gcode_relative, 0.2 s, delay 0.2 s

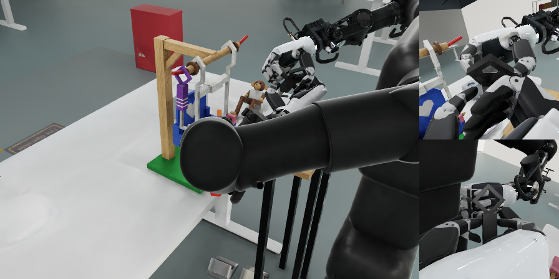R 279 -53 319, -55 80 -26, 77 60 23, 19, tips -3 110 202, -6 153 207, -16 119 142, -33 122 143, -50 129 144. L 291 -56 297, 72 -69 -5, -69 -70 -20, 30, tips 40 105 199, 44 160 203, 41 120 137, 59 124 134, 77 131 132. Camera -9 727 686, 46 -70 -55, -83 -55 1

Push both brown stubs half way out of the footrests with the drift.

T1 G91 G1 X0.0 Y0.0 Z0.0 A0.0 B0.0 C0.0 S0.0
T2 G91 G1 X0.1 Y-0.8 Z0.5 A0.1 B0.1 C0.1 S0.0
T2 M100 (thumb) 0.0 5.5 -1.3
T2 M100 (index) -0.2 -4.3 -1.7
